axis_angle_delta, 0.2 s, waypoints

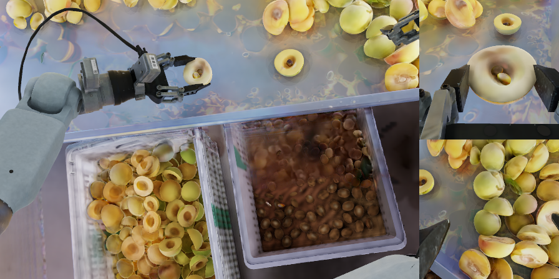R 424 -337 542, 55 14 -82, 24 -97 0, 101. L 543 28 472, -8 -87 -49, -100 10 -1, 58. Camera 135 -67 1249, 32 17 -93, -39 -88 -29

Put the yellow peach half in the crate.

left position: -2.9 -0.8 0.2; rotation: 0.54 0.75 0.37 0.3; gripper: 5.3
